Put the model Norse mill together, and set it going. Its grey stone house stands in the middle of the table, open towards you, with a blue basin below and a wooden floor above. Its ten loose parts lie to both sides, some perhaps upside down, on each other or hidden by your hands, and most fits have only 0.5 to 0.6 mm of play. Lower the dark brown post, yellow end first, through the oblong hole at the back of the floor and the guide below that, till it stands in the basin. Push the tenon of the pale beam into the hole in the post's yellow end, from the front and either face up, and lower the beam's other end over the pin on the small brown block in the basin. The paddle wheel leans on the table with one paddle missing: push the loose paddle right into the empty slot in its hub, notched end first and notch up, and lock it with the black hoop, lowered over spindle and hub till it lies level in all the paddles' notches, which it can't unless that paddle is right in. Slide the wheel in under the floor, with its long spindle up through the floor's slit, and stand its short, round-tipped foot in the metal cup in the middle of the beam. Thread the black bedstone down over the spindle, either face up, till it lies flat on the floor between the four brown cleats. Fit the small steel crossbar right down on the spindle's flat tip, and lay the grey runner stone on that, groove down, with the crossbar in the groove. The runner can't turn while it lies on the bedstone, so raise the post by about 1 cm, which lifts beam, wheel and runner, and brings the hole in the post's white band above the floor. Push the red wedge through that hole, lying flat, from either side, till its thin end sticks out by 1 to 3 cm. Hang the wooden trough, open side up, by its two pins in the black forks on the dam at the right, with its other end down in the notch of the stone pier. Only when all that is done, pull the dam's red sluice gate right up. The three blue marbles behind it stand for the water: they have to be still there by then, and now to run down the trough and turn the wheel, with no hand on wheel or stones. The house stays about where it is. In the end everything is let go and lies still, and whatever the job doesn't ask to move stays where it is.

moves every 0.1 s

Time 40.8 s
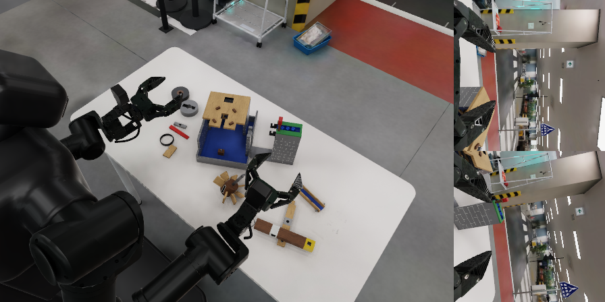C556 R546692377560502580579516441095e442687268 L463687450575489565566502424095e341688362

R500504495494495500500 L497508493495501506500
R499508490487491499500 L494516487490501512500
R502507485485490497500e538484459 L492516483489501513500e477492508
R501507487485489498500e542481459 L492515483490502513500e479492513
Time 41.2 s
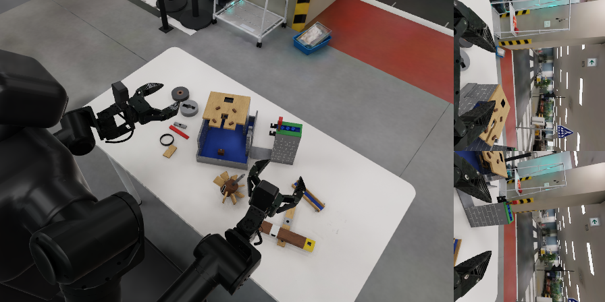C556 R545696374549516585586507449095e451683259 L461695446576511564564502424095e336687363

R501510487483489497500 L494515481490503513500
R501507487485489497500 L493515482489502513500
R500507487485489498500 L493515484490502513500
R502507486484490498500 L493512486490502513500e508503512
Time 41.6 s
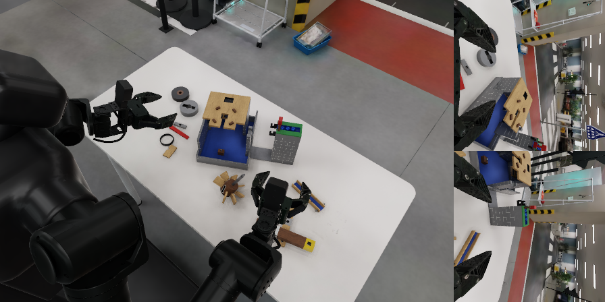C556 R545700369537533587592496462095e463677249 L458703438574534558561502421095e334686365

R501506487485489498500 L494512486490501513500e514505514
R501507488485489498500 L494510488491501512500
R502508487485489498500 L495512487490501512500
R502506488485489498500 L494512488490501512500
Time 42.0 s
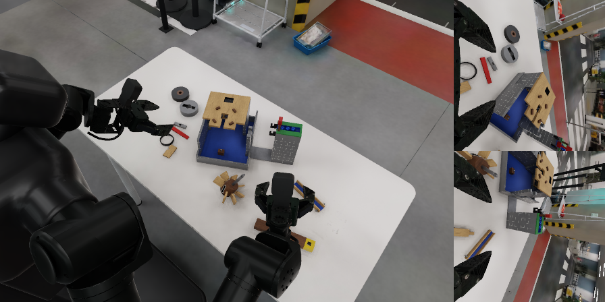C556 R544705363522554581597487482095e477667244 L454712430564561547559502419095e344689369

R503508487485490498500 L496511488490501512500
R502507488485490498500 L495512489490501512500e534503525
R501509487484489498500 L496512488489501512500e518497545
R502509488484489498500 L488519491488501516500e511492554
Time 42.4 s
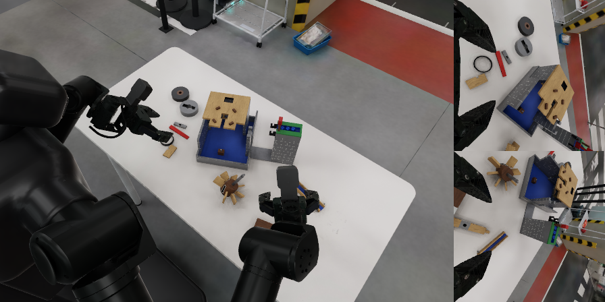C556 R544708357511570570599484500095e490656243 L453717423555575537557500418095e355691376

R503510487485489498500 L490514495491501512500e505491546
R502509487485489498500 L491508500494500508500e498491537
R502510487484489498500 L494504504497499505500e493492526
R502509487484489498500 L498502502
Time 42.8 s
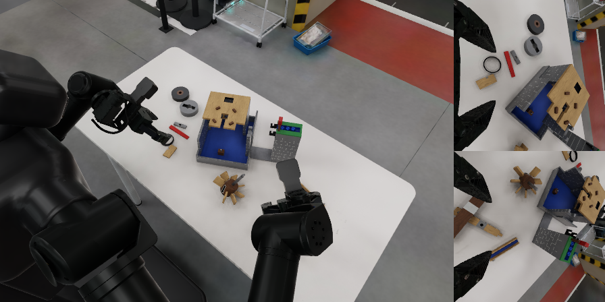C556 R544713352502584554597485520095e502644246 L450720423548582532557499418095e354688388

R503509486484490498500
R503509486485490498500 Le488493514
R503508487485489499500 Le484491519
R502508487485489499500
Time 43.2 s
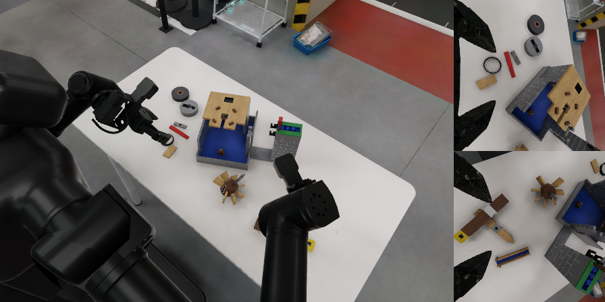C556 R544716346497593536593489536095e510637251 L450720423547582532557499418095e352686392

R502503495492494499500
R501503497493495499500 Le486490517
R501506492491494499500 Le483487522
R499506495492494500500 L498501501
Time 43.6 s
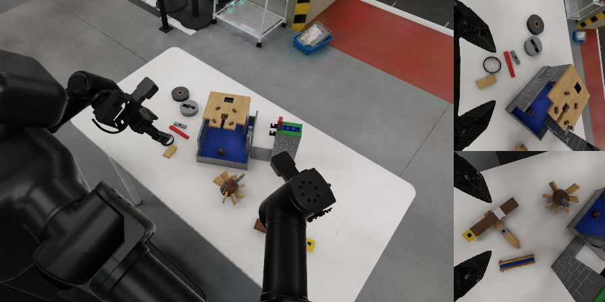C556 R544719342495598520588495548095e512638256 L450720423547582532557499418095e349684396

R500503498495497500500
R500503498496497499500
R501504495494495499500 Le489490515
R500505495493495500500 Le490490515
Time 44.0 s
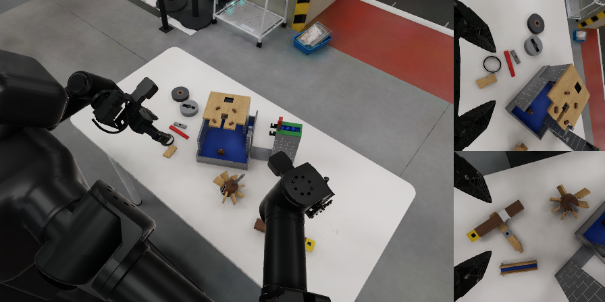C556 R544720340495599512585498553095e513640259 L450720423548582532557499418095e347682398

R500505496493495500500
R499503497496496500500
hold
hold
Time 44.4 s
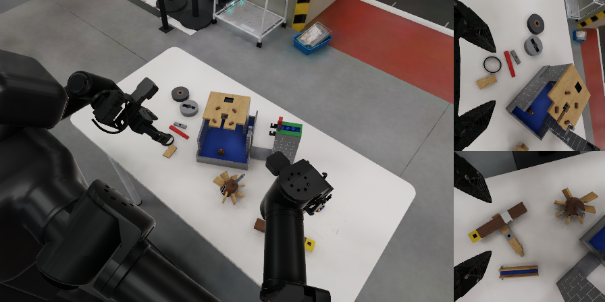C556 R544721339494600507582501557095e514640261 L450720423547582532557499418095e347682399

hold
hold
hold
hold
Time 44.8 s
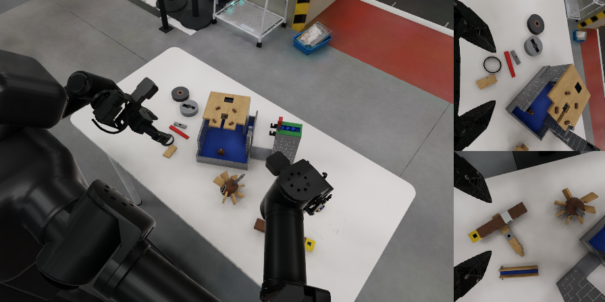C556 R544721339494600507582501557095e514640261 L450720423547582532557499418095e346681400

hold
R492503502499494499490
R484505503497487498490
R478507504497484498482
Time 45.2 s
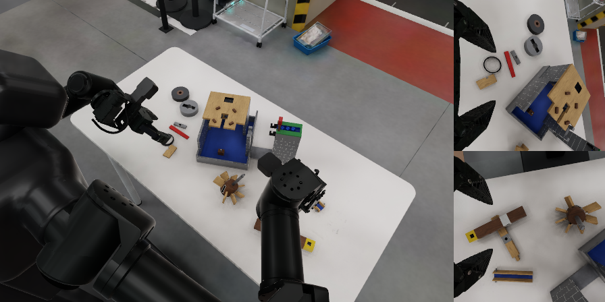C556 R540722340496600503575501566087e514641261 L450720423547582532557499418095e346681400

R478507505498484498486
R477507504498483498482
R478507504498483497487
R479506503498485498483
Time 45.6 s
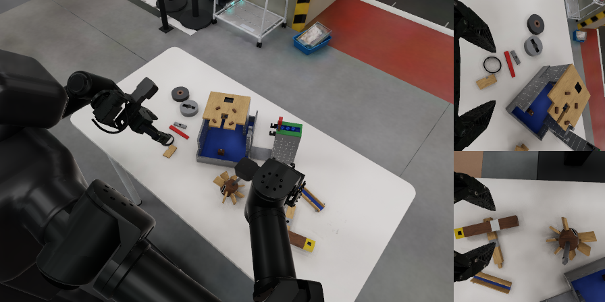C556 R532725341500600500557501582067e514642261 L450720423547582532557499418095e346681400

R481505503498487499487
R486504503498490498492
R490506503499494499491
R492507503500496500493
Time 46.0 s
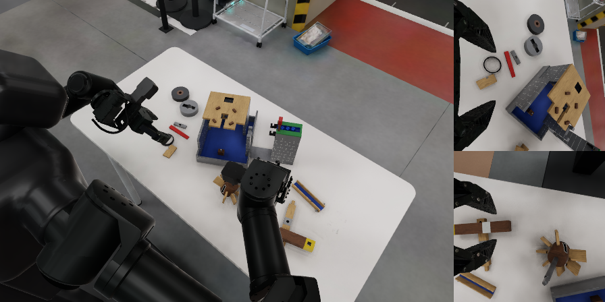C556 R527727342501600497547502588054e513643262 L450720423547582532557499418095e346681400

R496507502500496499495
R496508500500497499500
R495508500499497500500
R495507501499497500500
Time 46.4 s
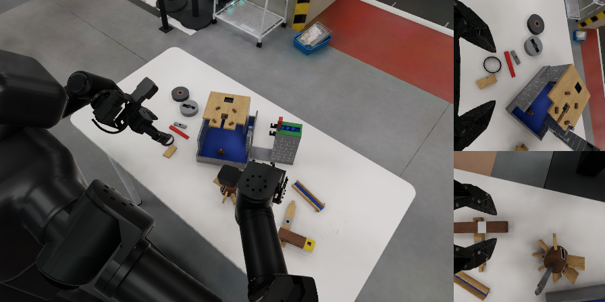C556 R526730342502600497542502591051e513644263 L450720423547582532557499418095e346681400

R496506501
R499503501
hold
hold
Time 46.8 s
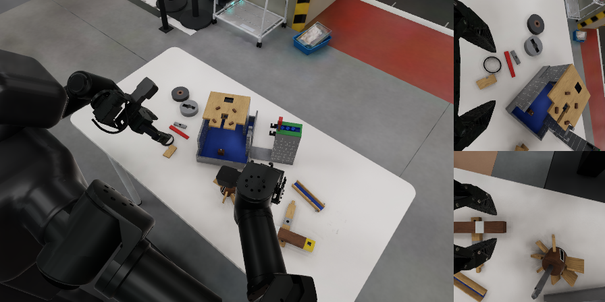C556 R525731342503600496542502591051e513645263 L450720423547582532557499418095e346681400

hold
R500508500
R500513500
R499511499
R499509500
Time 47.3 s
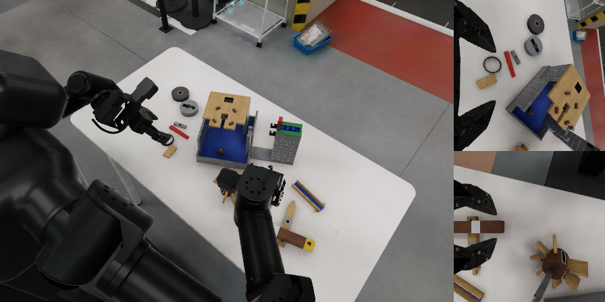C556 R525735343503600497542502591051e512646264 L450720423547582532557499418095e346681400

R500509500
R499509499
R500508499
R500506500
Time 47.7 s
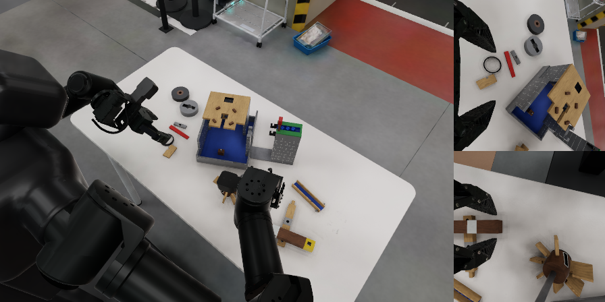C556 R525737342503600497542502591051e512648264 L450720423547582532557499418095e346681400

R500506500
R500507500
R499505499500499500460
R499502499500499500460
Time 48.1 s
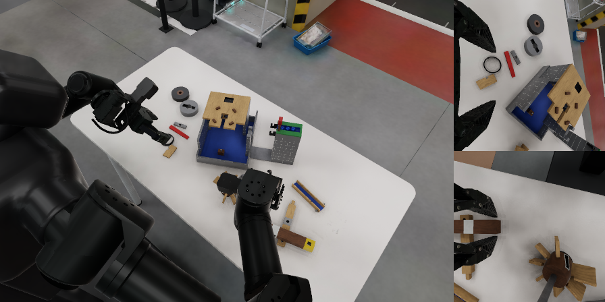C556 R525740342503600497541502591036e512648264 L450720423547582532557499418095e346681400

R500501500500500500460
R500500500500500500471
R500500500500500500471
R500500500500500500471
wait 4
R500485500
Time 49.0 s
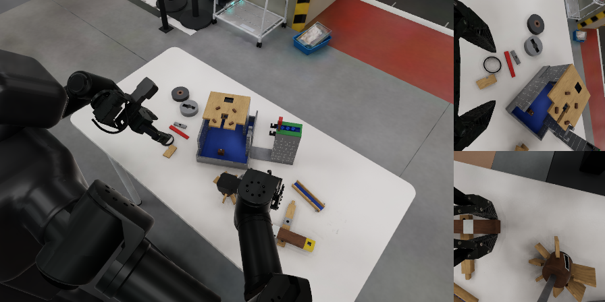C556 R525739342502600496541502591030e512648264 L450720423547582532557499418095e346681400

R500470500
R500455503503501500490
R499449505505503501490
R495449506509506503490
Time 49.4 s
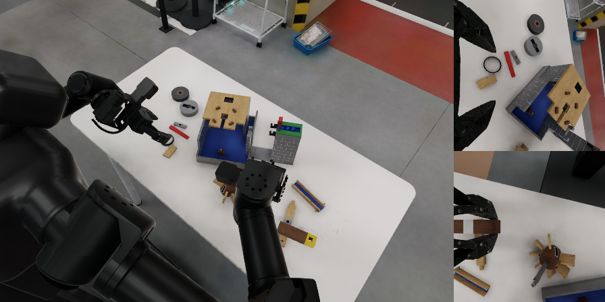C556 R523722343499600501544499590030e513640259 L450720423547582532557499418095e346681400

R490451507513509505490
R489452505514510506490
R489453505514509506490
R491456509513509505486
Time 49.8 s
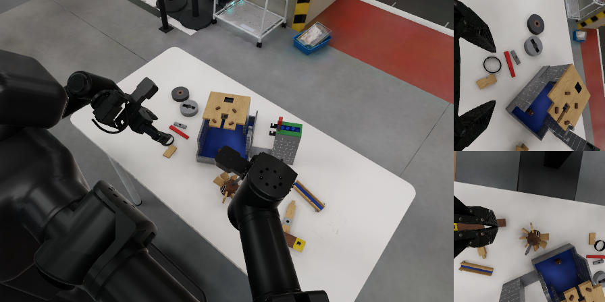C556 R517704347490597523558487581000e513623251 L450720423547582532557499418095e346681400

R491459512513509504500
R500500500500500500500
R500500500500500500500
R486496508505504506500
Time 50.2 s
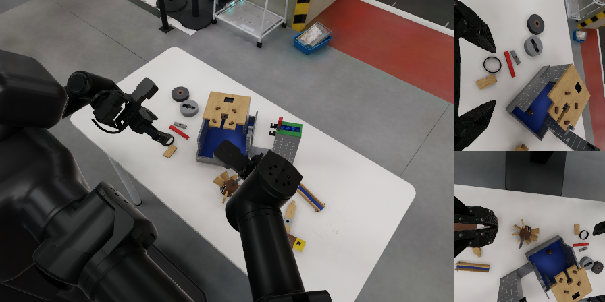C556 R514699349487594531563484576000e512615249 L450720423547582532557499418095e346681400

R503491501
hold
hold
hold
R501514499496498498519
